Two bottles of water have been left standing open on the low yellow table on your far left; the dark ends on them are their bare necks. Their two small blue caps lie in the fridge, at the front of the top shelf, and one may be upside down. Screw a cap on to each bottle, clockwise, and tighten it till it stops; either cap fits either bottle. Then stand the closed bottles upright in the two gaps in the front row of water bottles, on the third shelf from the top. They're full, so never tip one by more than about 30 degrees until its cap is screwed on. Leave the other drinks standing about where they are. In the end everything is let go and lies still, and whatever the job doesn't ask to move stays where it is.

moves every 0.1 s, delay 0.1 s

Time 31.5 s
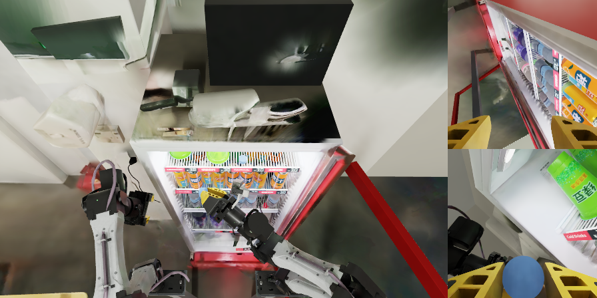C555 R484673329422481560532571563029 L434699325518593531519466592045

R496493493508492490490 L473531492495499506500
R498494494508491489490 L468536489494497507500
R497491493508492492490 L477528491495499505500
R497491493509492492490 L477529489494499505500
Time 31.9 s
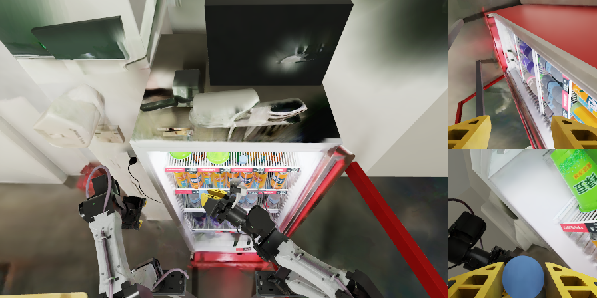C555 R484674328418488556535566566029 L426706323512595529517469594045

R497494492508491491490 L473531489494499505500
R499495493508491489490 L469537486492498506500
R498492493508492493490 L479530488493499504500
R498491492509492493490 L479530487493499504500
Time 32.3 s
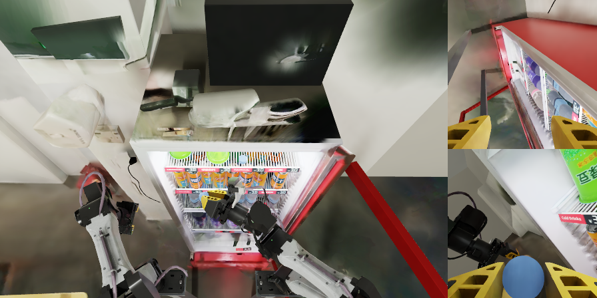C555 R484676327413496550538560570029 L417714321505596527515472595045

R499494493508491491490 L475532486494498504500
R501496493509491489490 L470537483492497505500
R500491493509492493490 L480530484493499503500
R500491492509491493490 L481529484493499503506
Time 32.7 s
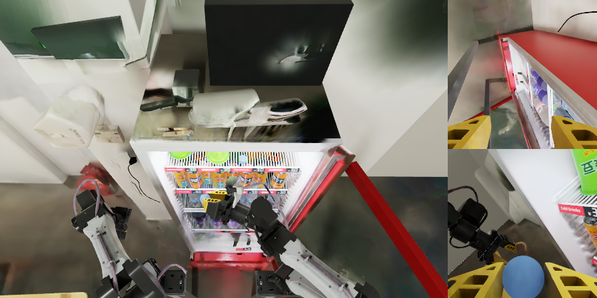C555 R485678325410505544539553575029 L407722318498597525513476596047

R500494493509491491490 L477531483493498504506
R501495493509490489490 L473537480492497504500
R500492493509492493490 L483530482492499502500
R501491493510491494490 L483529481493499502500
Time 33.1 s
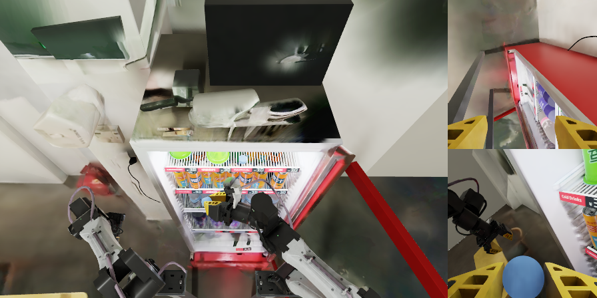C555 R486680324409514538540547579029 L399728315492597522510479597051

R503495493509490492490 L479531480494498503500
R503497493509490490490 L475537477493497503500
R501493494509491494490 L487530480492499501500
R501493494510490494490 L487529479493499501507
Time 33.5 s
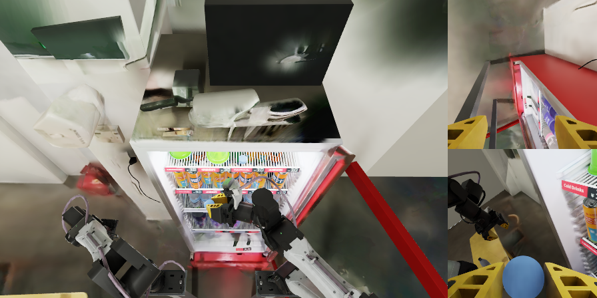C555 R488681322408521533539540583029 L391736312486597519508482598051

R503497494508490492490 L482531478494498503507
R504499494509489490490 L478536474493496503500
R501496496509491493490 L490530478493498500500
R502496496509490494490 L490529477493498500500
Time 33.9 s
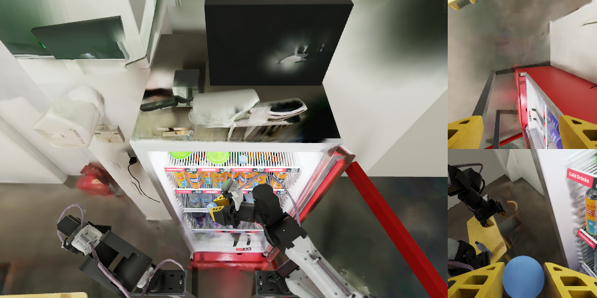C555 R490683320409530527537533587029 L382743307479596516505485599057

R504499495508490492490 L485531477494498502500
R505500495508489491490 L481536473493496503500
R502496497509490494490 L493530477493498500500
R502496498509490495490 L494529476493498500507
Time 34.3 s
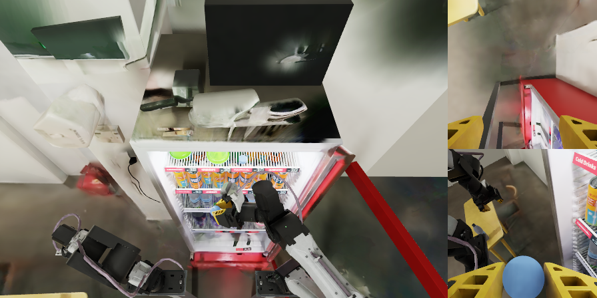C555 R492685318411540521533526591029 L373750302471595513503487599059

R504499496508489493490 L488530475494497502507
R506501496508488491490 L484536471494496502500
R503497498508490495490 L496530476494497499500
R504496499509489495490 L497530476494498499500
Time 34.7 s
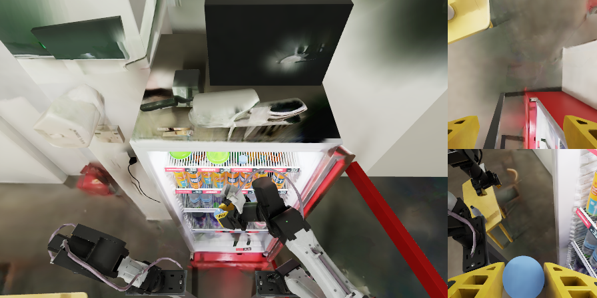C555 R495687317414548516529521593029 L365757296465593509499490599064

R506499497508489494490 L491530475495497502500
R507500498508488493490 L487535470494496502500
R504498499508490496490 L499530476494497499500
R504497500508489496490 L499529476495498499507
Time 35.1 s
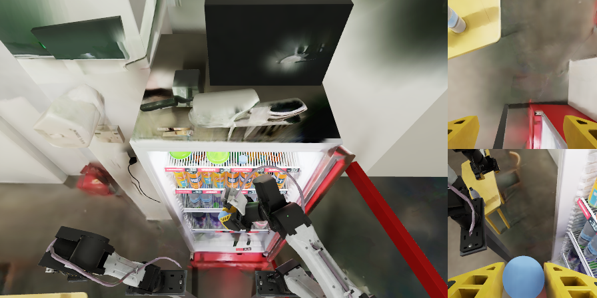C555 R498689315418556511523515596029 L358764290459591505496492600064

R507499498507489494490 L492529475495497502507
R509501499507488492490 L490535470495496502500
R505499501507490495490 L497528478496497500500
R506499503508490495490 L494525478496497502500
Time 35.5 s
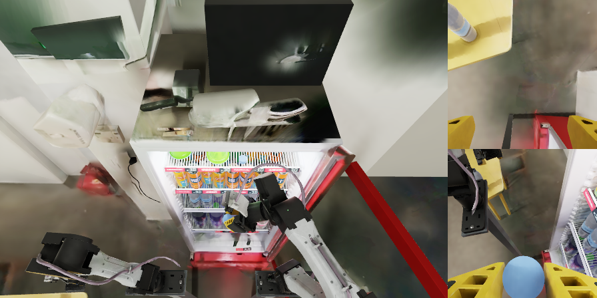C555 R501691313422563505515511598029 L353772283454589501493495600070

R510501502507490493490 L485525477496497505500
R512503502507489491490 L483531472496496505500
R508501505508491494490 L493526478496497501500
R507500506507492496490 L493525479496497502506
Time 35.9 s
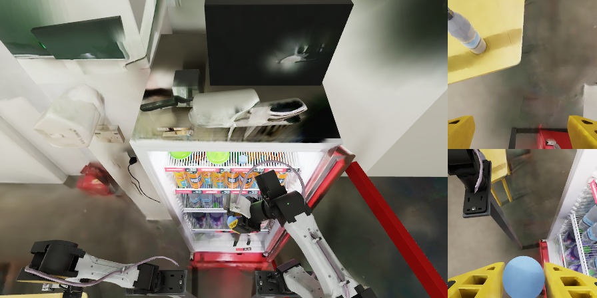C555 R505692312428569500507507600029 L346779276447585497489496599070

R507500504506492496490 L487525477496497506506
R508501503505492495490 L484531471496495506500
R505500504504494497490 L496527477497496502500
R502499505503496499490 L496527478497497502500
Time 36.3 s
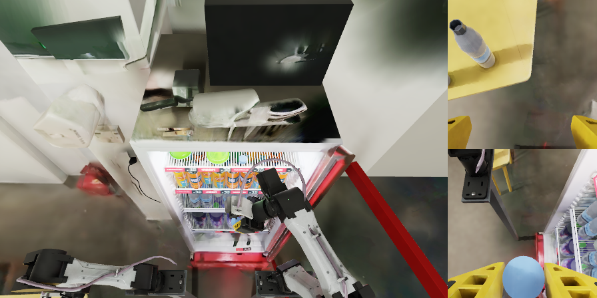C555 R508693312432573498501503600029 L340785269439579493486498599076

R500498505502498500490 L491527476497497505500
R499498504 L488533471496496507500
R499498504 L498528480498497503500
R499498504 L500529481498497503506
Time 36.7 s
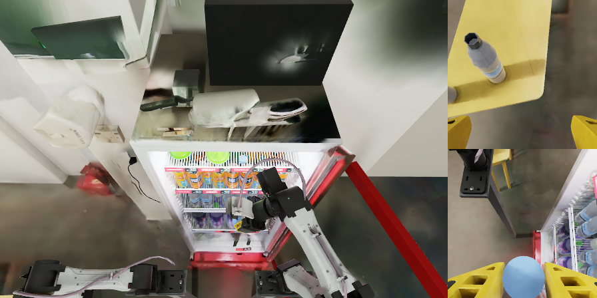C555 R508693312433574498499502600029 L334793261432572488482499598076

R499498503 L494528479498497506506
R499498501 L491534473497496508500
R498498500 L501529480498497503500
L502530482499498503500
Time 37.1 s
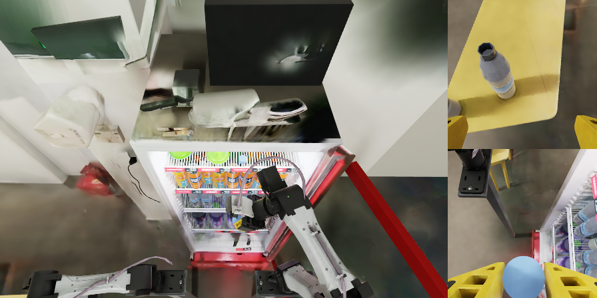C555 R508693313433574499499501600029 L329800254426564482477500597081

L498526481498498506500
L498529479498498506500
L504529483499498504500
L505523490
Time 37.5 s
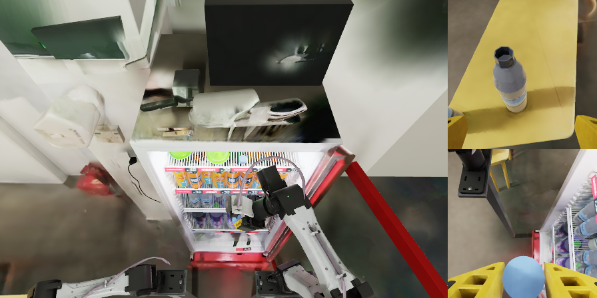C555 R508693313432574498499501600029 L325806246420556478474501596081

L504519493500500502500
L504516494500500502500
L506517494500500502500
L508518495501499501500
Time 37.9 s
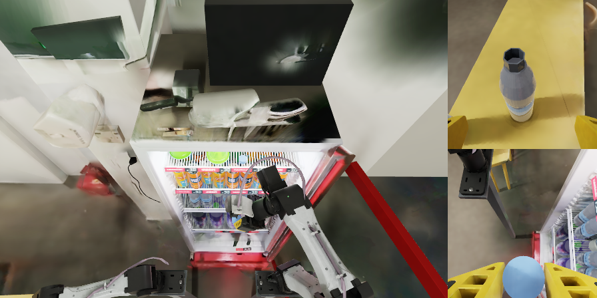C555 R508692313432573498499502600029 L323809243418551476472501596081

L508517495
L508516496501500500500
L507514495500500501500
L508515497
